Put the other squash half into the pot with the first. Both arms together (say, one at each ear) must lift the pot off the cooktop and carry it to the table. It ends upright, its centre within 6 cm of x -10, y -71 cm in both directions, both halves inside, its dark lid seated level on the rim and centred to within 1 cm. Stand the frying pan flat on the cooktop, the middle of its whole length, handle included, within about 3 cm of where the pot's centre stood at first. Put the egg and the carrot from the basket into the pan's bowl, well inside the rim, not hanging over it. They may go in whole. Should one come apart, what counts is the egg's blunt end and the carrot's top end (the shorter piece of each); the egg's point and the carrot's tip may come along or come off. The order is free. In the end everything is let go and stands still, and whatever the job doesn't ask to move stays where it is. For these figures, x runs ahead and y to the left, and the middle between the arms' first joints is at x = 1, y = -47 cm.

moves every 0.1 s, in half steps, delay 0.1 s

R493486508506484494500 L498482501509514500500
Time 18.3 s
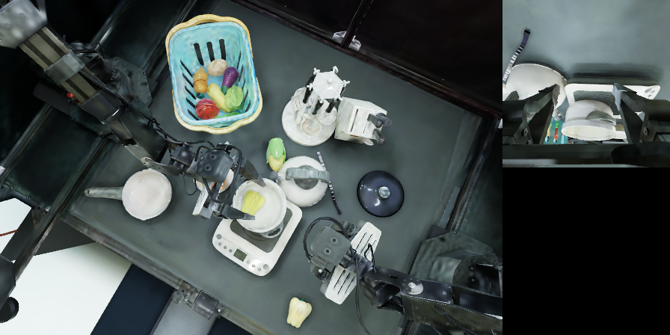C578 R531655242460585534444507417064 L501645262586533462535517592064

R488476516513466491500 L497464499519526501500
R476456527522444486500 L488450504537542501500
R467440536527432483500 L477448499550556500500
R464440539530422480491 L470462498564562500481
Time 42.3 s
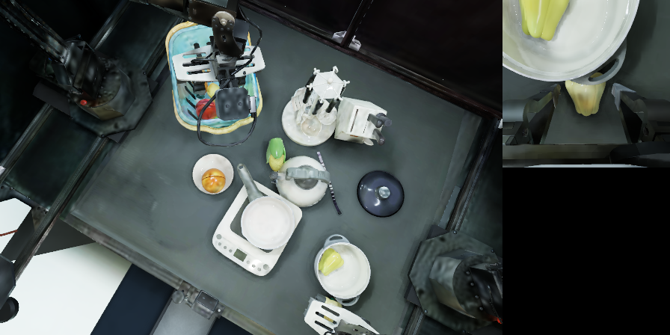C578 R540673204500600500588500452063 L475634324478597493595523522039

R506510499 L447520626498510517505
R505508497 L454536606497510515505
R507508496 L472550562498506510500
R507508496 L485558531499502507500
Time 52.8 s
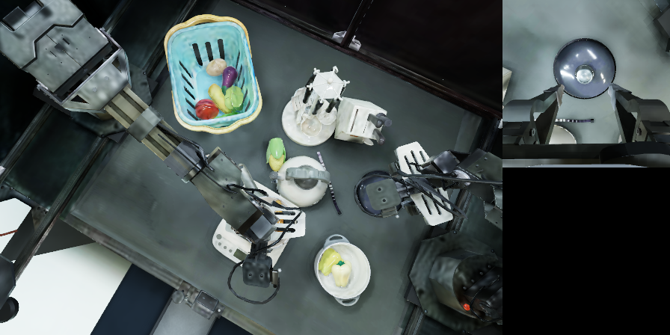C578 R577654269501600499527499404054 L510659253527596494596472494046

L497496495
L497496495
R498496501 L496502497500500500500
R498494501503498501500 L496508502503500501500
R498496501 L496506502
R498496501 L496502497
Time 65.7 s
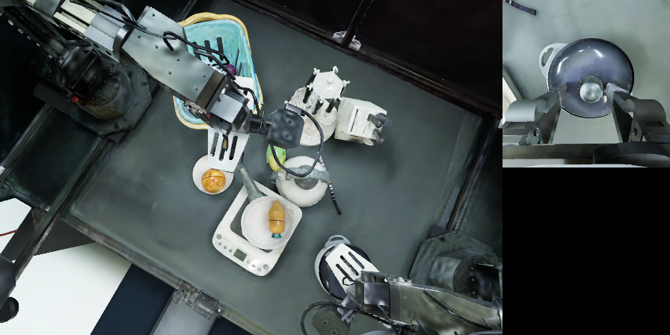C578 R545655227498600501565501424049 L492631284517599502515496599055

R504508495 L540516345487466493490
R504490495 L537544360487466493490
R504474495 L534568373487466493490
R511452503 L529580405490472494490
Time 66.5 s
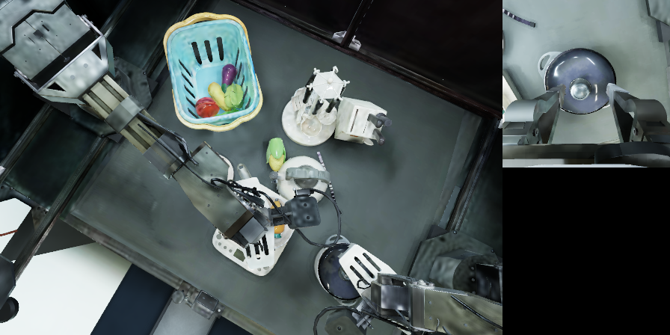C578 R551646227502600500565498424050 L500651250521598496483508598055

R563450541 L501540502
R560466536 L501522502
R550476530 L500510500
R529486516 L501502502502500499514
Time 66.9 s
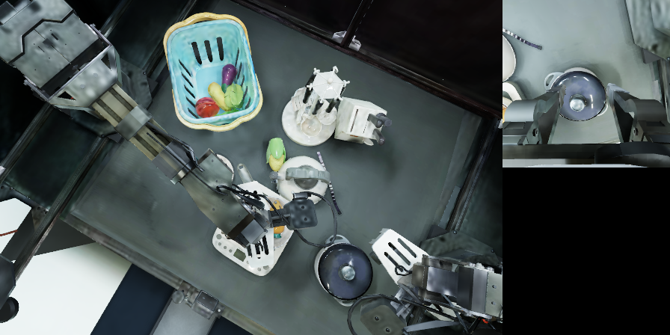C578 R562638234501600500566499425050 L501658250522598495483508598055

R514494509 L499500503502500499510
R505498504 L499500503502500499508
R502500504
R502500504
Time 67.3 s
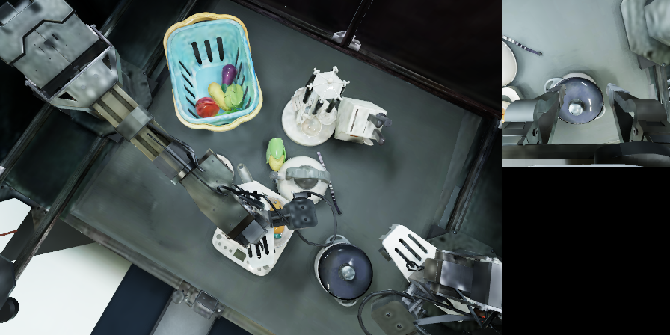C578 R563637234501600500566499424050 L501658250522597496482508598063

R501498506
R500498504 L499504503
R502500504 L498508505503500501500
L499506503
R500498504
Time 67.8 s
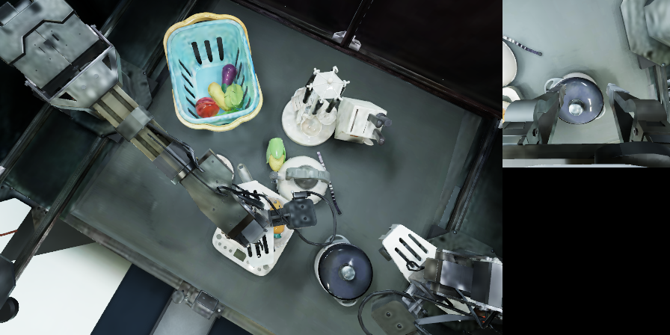C578 R563637234501600500566499425050 L501658250522598496482508598063

R502498504
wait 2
R500500504
R500500504
R500500504
hold
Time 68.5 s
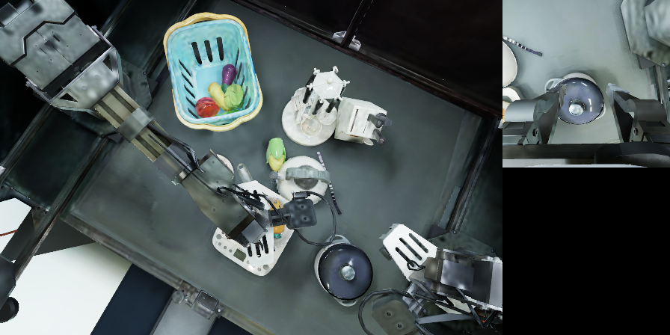C578 R564637235500600500565500424050 L501659251522598497482507598063

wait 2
L498472501
L494446501
L476422519
L459406538495502496500
L435412564
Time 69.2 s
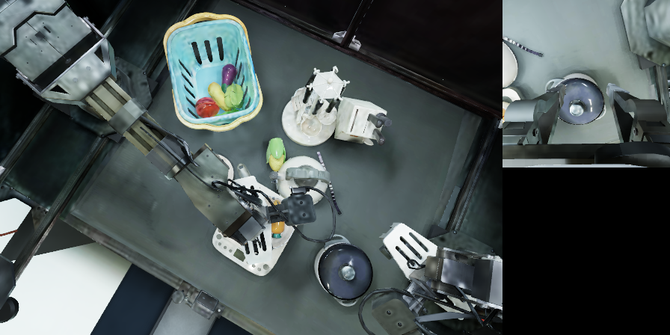C578 R564637235500600500565499424050 L498652253521598499481505598063

L422422583
L430438573
L445454559
L470476537
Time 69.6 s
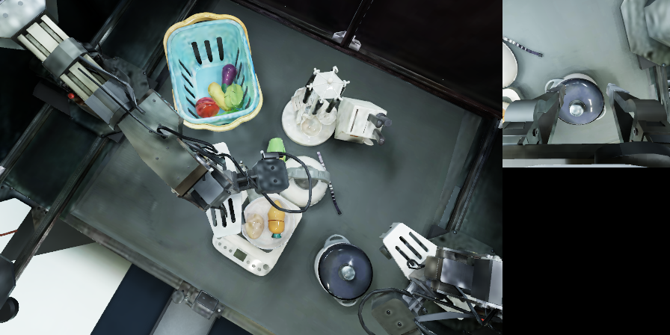C578 R564637235501600500565499424050 L485639266522598497483507598063

L487488518
L496496509
L500498504
L500498504
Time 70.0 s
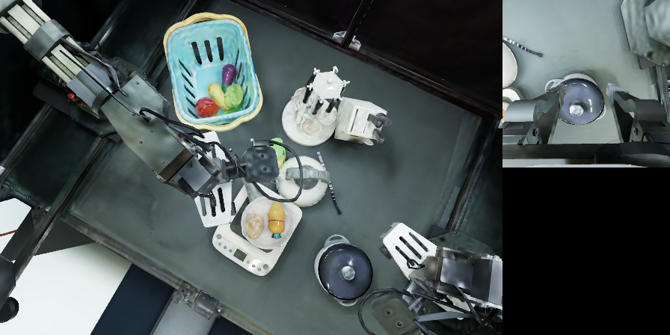C578 R564637235501600500565499424050 L483638268522598497483507598063

L500498504
L500498504
L500498504
L500498504
L500496504
L501498502
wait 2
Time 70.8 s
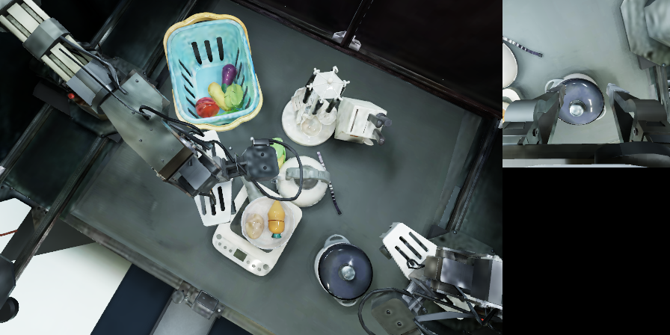C578 R564637235501600500565499424050 L483637268522598497483507598063

hold
hold
hold
hold
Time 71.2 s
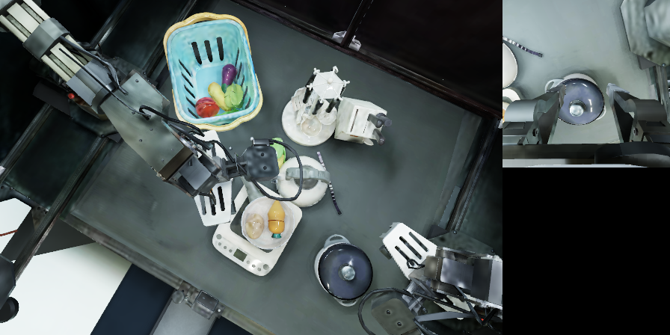C578 R564637235501600500565499424050 L483637268522598497483507598063

hold
hold
hold
hold
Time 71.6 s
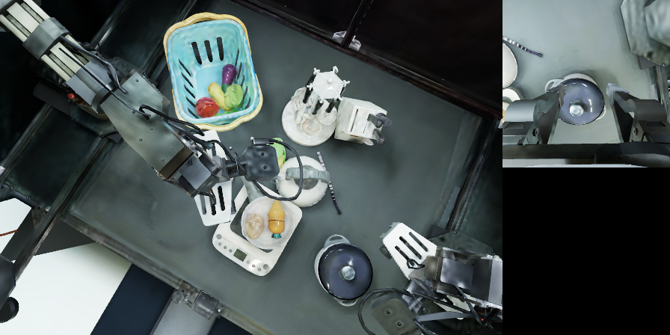C578 R564637235501600500565499424050 L483637268522598497483507598063

hold
hold
hold
hold
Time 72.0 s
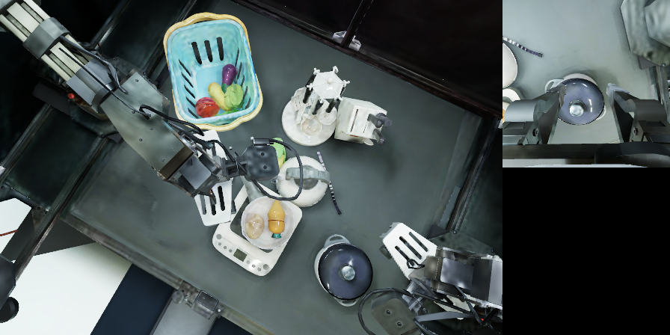C578 R564637235501600500565499424050 L483637268522598497483507598063

done
